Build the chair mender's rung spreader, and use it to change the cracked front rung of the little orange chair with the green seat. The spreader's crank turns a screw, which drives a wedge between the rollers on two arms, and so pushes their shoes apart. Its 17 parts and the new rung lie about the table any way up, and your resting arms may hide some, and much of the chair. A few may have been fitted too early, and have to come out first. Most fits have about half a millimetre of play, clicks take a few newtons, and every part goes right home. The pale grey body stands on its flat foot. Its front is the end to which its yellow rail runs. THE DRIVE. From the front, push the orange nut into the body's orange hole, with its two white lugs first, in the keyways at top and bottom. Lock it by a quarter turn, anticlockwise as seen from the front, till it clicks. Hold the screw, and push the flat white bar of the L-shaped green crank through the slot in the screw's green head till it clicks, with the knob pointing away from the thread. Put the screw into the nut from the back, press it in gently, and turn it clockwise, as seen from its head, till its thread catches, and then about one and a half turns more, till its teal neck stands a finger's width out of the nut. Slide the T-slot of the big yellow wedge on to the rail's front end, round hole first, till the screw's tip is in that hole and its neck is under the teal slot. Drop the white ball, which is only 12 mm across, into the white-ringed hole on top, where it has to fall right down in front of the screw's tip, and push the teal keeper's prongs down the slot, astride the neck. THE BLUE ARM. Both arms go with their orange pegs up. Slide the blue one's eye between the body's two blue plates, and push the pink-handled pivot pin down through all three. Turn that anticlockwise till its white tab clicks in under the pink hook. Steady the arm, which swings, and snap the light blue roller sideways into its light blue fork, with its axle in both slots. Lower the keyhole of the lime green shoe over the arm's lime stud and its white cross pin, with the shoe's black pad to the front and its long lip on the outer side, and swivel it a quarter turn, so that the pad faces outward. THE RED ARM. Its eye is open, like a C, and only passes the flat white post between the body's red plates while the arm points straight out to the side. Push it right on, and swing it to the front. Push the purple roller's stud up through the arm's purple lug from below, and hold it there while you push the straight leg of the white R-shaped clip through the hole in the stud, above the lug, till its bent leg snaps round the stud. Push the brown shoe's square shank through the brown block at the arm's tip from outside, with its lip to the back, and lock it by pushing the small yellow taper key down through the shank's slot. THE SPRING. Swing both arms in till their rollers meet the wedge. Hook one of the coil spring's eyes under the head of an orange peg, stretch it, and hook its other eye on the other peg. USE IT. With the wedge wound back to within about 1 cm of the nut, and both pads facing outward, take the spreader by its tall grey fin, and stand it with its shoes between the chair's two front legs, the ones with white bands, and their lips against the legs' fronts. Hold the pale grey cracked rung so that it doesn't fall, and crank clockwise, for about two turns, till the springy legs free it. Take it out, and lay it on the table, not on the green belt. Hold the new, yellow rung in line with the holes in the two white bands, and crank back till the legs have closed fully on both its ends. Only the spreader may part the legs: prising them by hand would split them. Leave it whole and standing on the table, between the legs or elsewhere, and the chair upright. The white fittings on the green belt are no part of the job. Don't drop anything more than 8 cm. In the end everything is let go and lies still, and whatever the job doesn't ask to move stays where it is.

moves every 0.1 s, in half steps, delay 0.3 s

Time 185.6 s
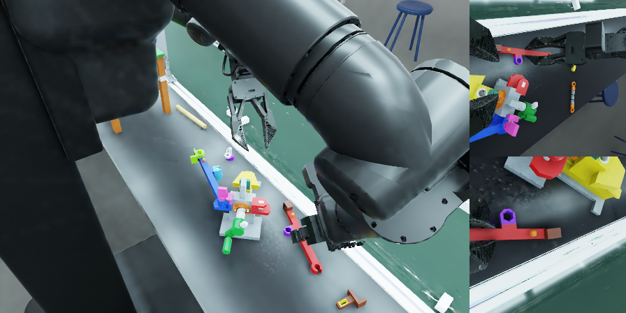C541 R542673375488587549597499526016e533542302 L515632407518571431403500475044e436562498

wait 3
R500470500499510502490
R501436503496518502490
R505430511494544506490
R511442519491568506490
R503458514486572507490
R502466511484572506490
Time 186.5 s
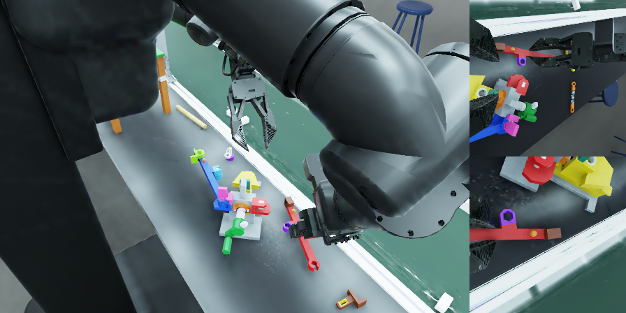C541 R541667375492588547599502513016e533538300 L515632407518571431403500475044e436562498

R508470510486572503490
R507474507486574503490
R506476506494574498490
R508476510500574493490
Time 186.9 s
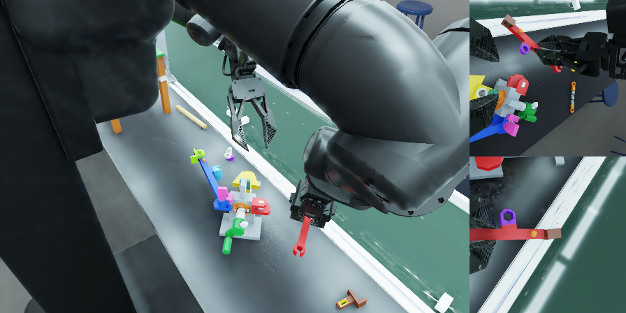C541 R543659376512593535591504459016e533534298 L515632407518571431403500475044e436562498

R498486503501576491490e469548499
R495490508502576489490e461566505
R482496510507576490490
R481496514508576488490
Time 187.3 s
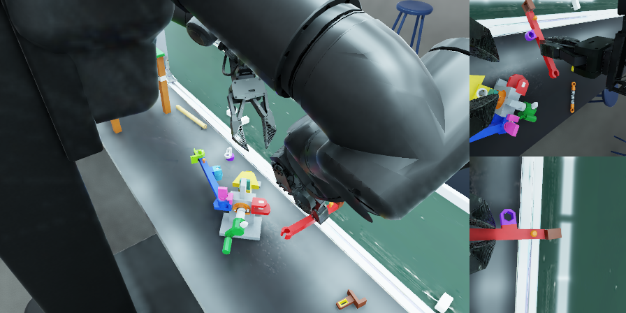C541 R547655376532593518555497417016e531539298 L515632407518571431403500475044e436562498

R483496515506576487490
R486498517506576487490
R489502517506544494490
R492504516504512501490
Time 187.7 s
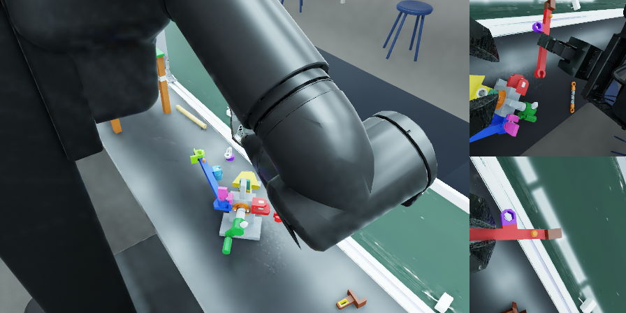C541 R548652376547588497502496400016e523554302 L515632407518571431403500475044e436562498

R503500502
R503498502
R503498502
R503498502
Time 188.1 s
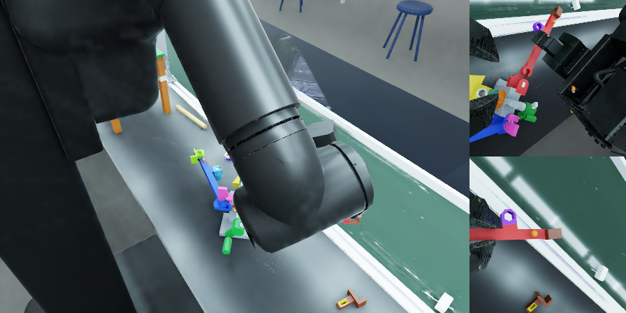C541 R546653378548586487476499403016e516565308 L515632407518571431403500475044e436562498

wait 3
R497502501
R491508499502500501490
R488512497503500502490
R491508496
R495504497
hold
hold
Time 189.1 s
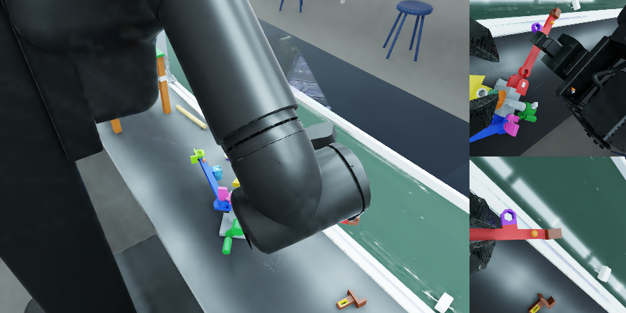C541 R545654378548587488475501403016e515565308 L515632407518571431403500475044e436562498

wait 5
R496502499
R492502497499500497490
R488502500
R484502502
R489500502
R492500502
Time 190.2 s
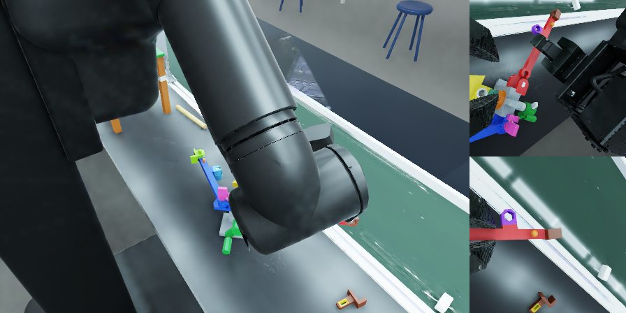C541 R544654378549586488476500403016e515565308 L515632407518571431403500475044e436562498

R492500502
R493500500
R493500503
R492500504e484506499
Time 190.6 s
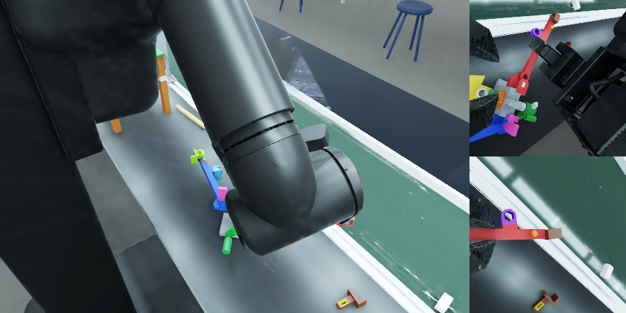C541 R542654378549586488475500403016e514566308 L515632407518571431403500475044e436562498

R494500506e482508498
R495500504
R493500503
R493500500
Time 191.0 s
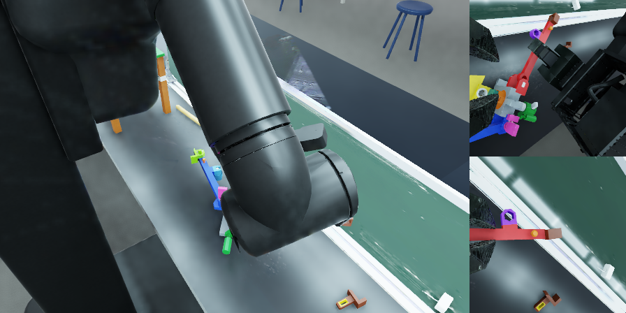C541 R541654378549586488476500403016e513567308 L515632407518571431403500475044e436562498

R494500498
R492500497
R490500501
R488500504
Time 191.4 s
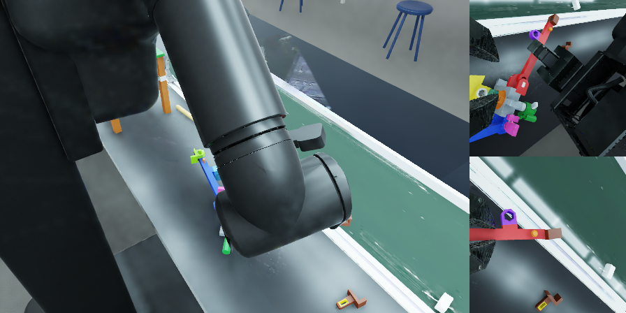C541 R541654378549586488475500403016e511567308 L515632407518571431403500475044e436562498

R486500503e478508497
R486500503e476508496
R484500502
R486500503
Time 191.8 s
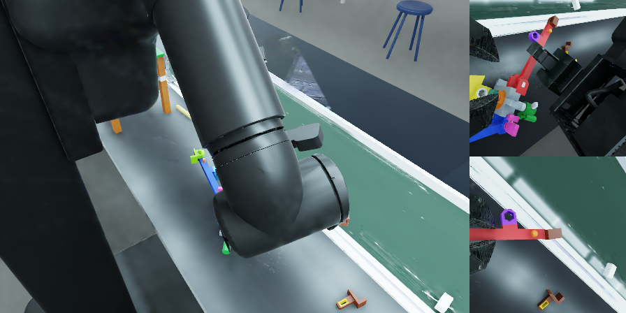C541 R539654378549586488476500403016e510568308 L515632407518571431403500475044e436562498

R492500502
R494500501
R494500501
R494500501
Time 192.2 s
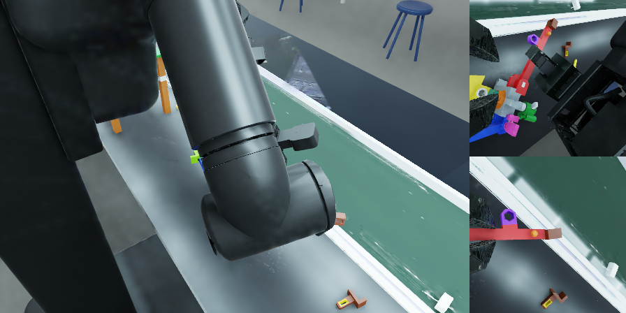C541 R537654378549586488475500403016e508568307 L515632407518571431403500475044e436562498

R496500502
R496500502
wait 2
R499500509501488503490
R500502519501476503490
R502500523500472500490
R500500522500472500490
R499500523500470500490
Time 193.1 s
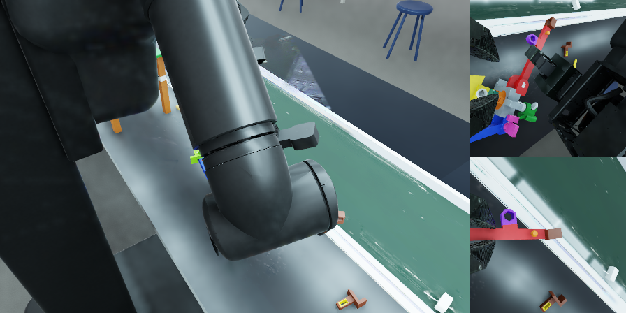C541 R537654380549587490480500402016e508568307 L515632407518571431403500475044e436562498

R499500523500470500490
R497500522499470502490e509486489
R495500523501470503490e509486489
R494500520502472501490
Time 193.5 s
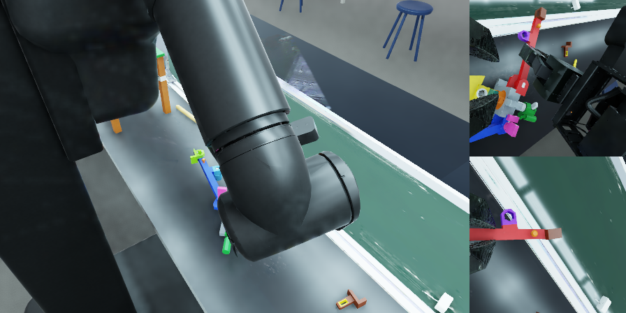C541 R538654384551586500500500400016e512565305 L515632407518571431403500475044e436562498

R494500520500472500490
R493500522500472500490
R491500521500470500490
R490500519499472502490
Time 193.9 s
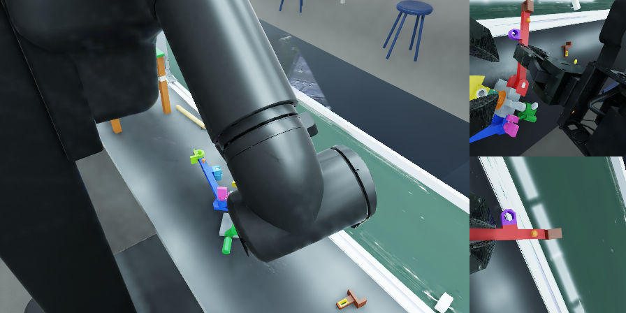C541 R537654388549586511521500402016e515561304 L515632407518571431403500475044e436562498

R492500516499476502490
R494500513502482501490
R492500512502482501490
R491500513500480500490
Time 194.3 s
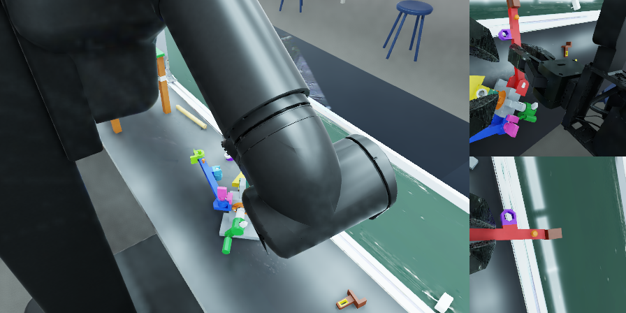C541 R536654392547586519538500407016e518559303 L515632407518571431403500475044e436562498

R491500513500480500490
R493500507500488500490
R496500502
hold
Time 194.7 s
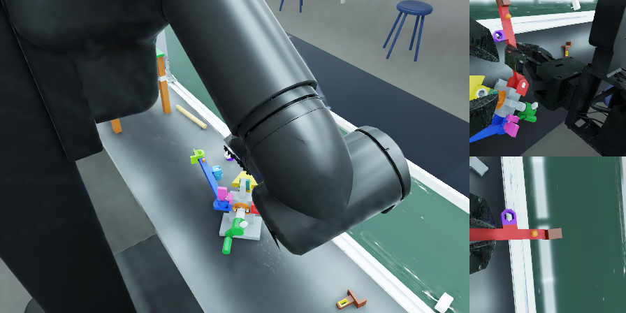C541 R535654395543586526551501414016e521557303 L515632407518571431403500475044e436562498

hold
R497502501499500502517 L484514535502498501495
R497504501499500502517 L469530573502494501495
R482478498500496500516 L460548591502490504500
R475450498503494499507 L458554585502490504500
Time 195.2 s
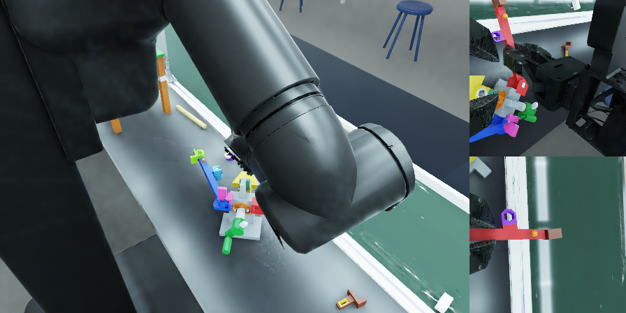C541 R534654396542586527554501416016e522556303 L515632408518571431403500475044e435562498

R453460531502478504500 L461558582501492503500
R441482564503462507500 L461562582501492503500
R438496591504454505500 L459568581501492503500
R440504595501452503500 L461568577501492503500
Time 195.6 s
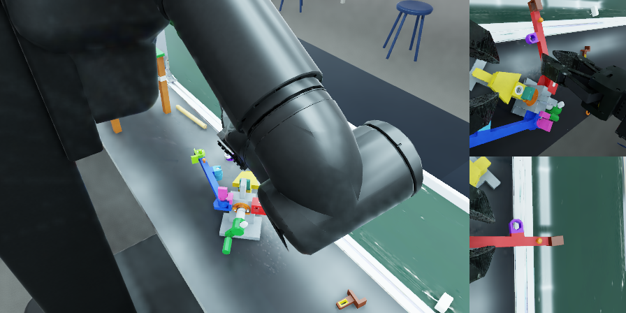C541 R528649396539587530558502419032e522555302 L508640424521571433405500469040e424559503

R441510597498450499500 L461572577499494502500e469512489
R443512601499452497500 L462572576498494499500e477518485
R445518602503454492500e496554590 L463576574498494499500
R445522602507456490500e488550590 L464576572498496499500
